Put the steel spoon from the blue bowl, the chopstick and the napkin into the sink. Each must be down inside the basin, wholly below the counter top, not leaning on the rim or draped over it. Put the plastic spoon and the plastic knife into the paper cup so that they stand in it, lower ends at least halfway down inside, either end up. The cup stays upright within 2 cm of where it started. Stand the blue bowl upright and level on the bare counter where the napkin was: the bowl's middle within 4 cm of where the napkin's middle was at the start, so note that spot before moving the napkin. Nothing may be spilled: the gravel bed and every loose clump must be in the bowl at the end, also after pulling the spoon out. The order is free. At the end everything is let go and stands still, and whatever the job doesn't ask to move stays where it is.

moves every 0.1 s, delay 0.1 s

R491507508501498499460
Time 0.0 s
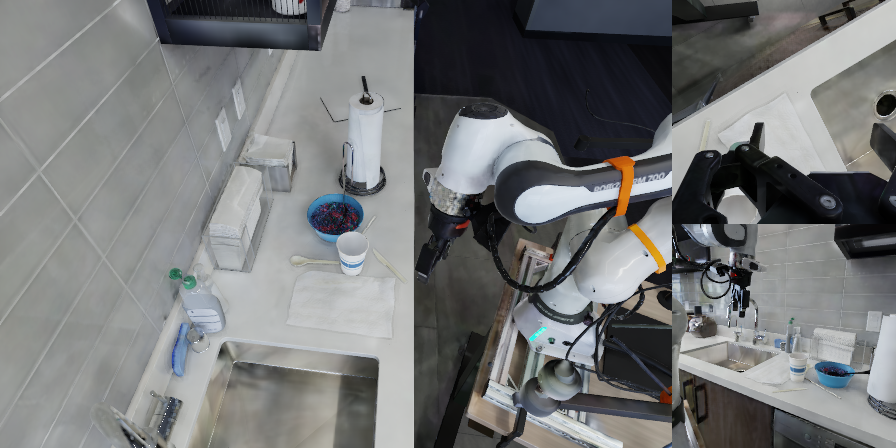C550 R547675365492598481442479421089e670595360

R482513516502496497460
R472520525502493496460
R464523532503492495460
R460524536502491495469
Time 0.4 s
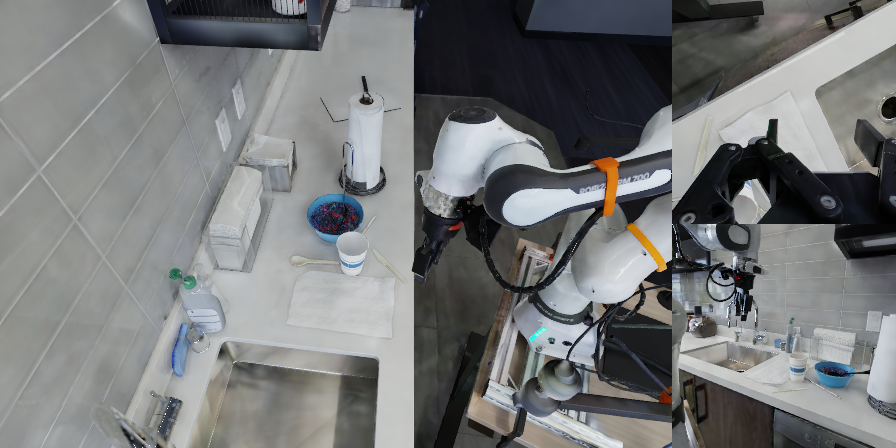C550 R544680369495598482445483418058e664592362

R466517529502493496478
R466517529501493496487
R465517530502492496500
R462518533503491496500
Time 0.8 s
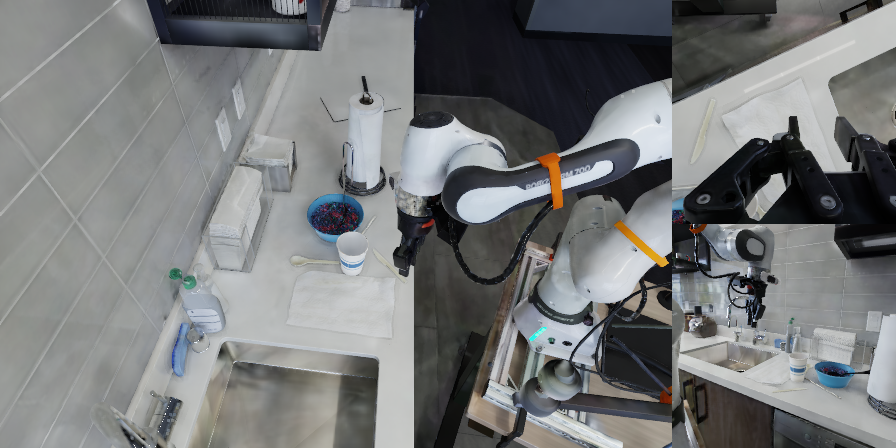C550 R536686376501599483449486415036e649587366

R468514528502493497500
R467516528502493496500
R466518530502492496500
R462520534502491496500
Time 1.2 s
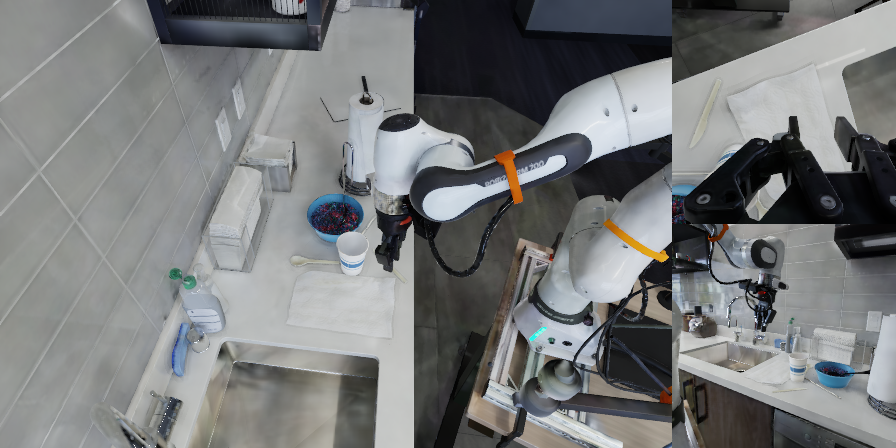C550 R528691383507599486454490412036e635586371

R468516528501493497500
R467517529501493497500
R465518531501492496500
R462520533502491496500
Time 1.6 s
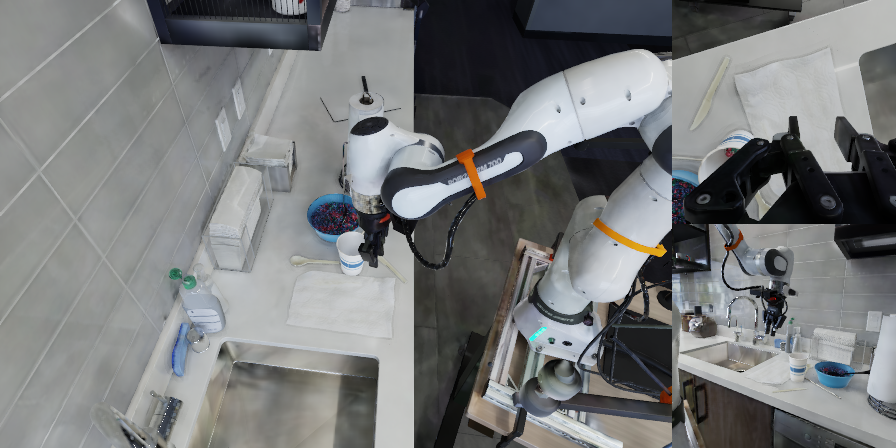C550 R520697390512598487460493409036e622586377

R469515527501493497500
R469517528501493496500
R469517530501492495500
R466518533501491494500
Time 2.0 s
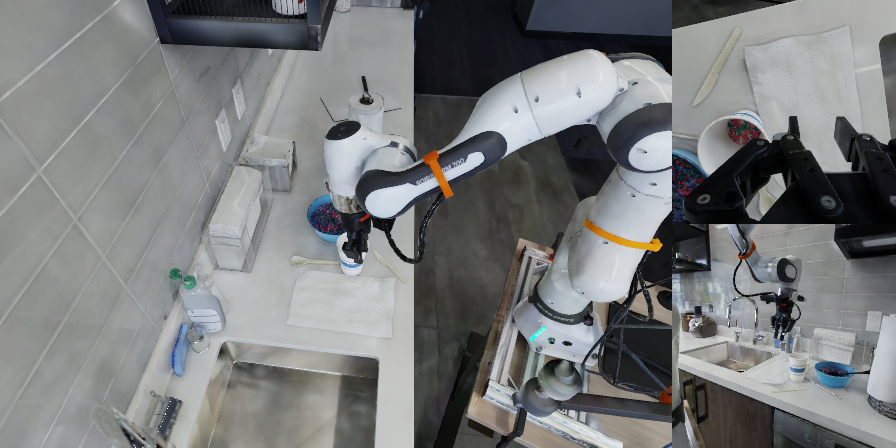C550 R512703397515598489466495406036e610590382

R473514527500493495500
R472516528500493494500
R471517530500492494500
R468519533501491493500
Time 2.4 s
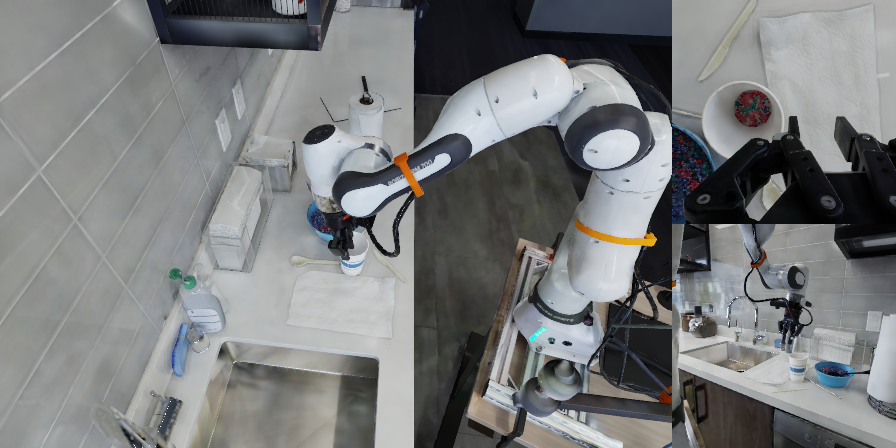C550 R505709404520598491471497404036e599595388

R473515527500493494500
R472517528500493494500
R471519529500492494500
R468521532500491493500
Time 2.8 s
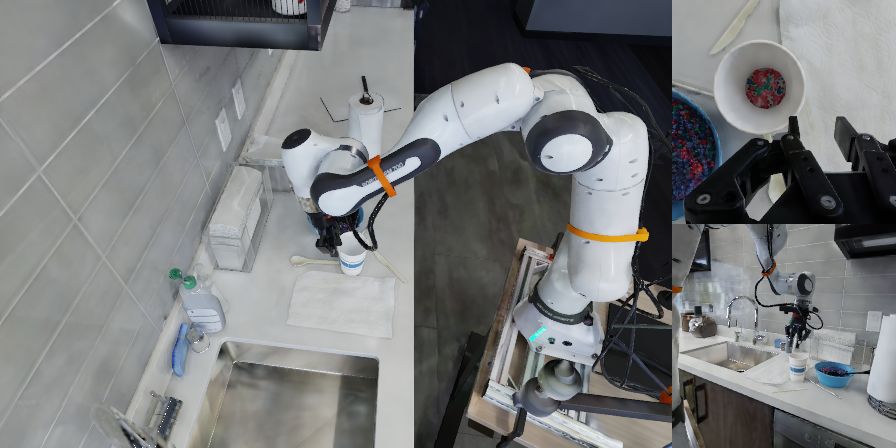C550 R497715410526596492477498403036e589602393

R474516526500493494500
R474521525500493494500
R474525525500492494500
R473527525501491494500
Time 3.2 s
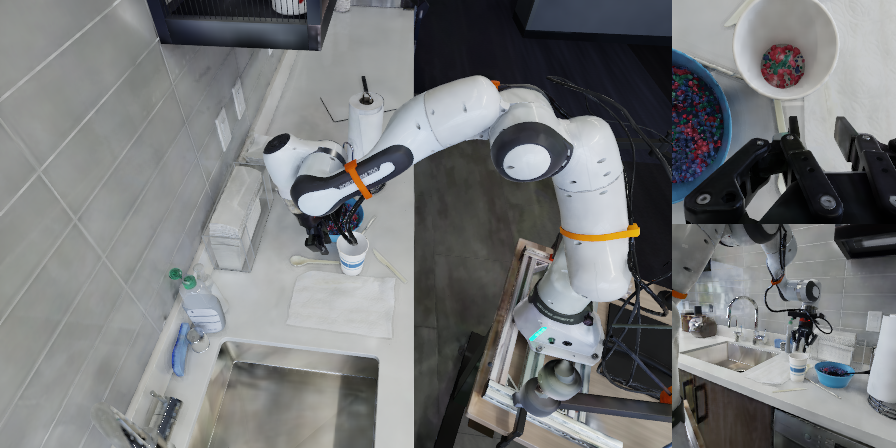C550 R491721417531595493483499401036e579612397

R477522522501492495500
R481522517501494495500
R486520513501495496500
R490518511501496497500
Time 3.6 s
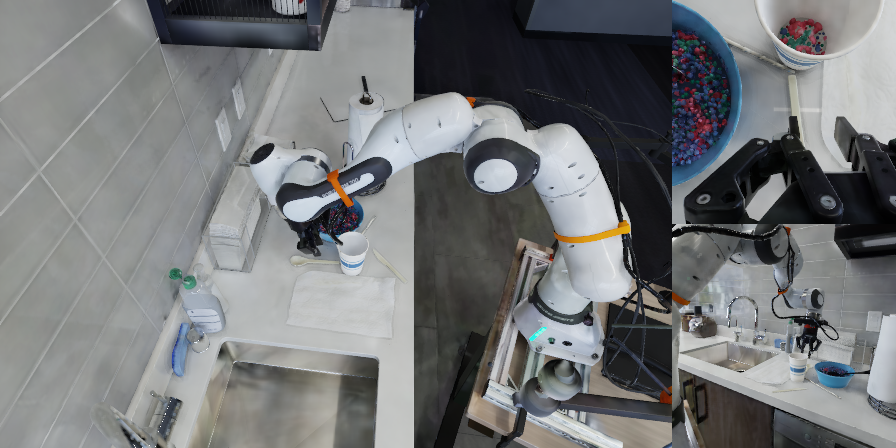C550 R486730421535594495489499401036e572621400

R492515510501497498500
R494511509501497498500
R495508509501497498500
R496506509501497498500
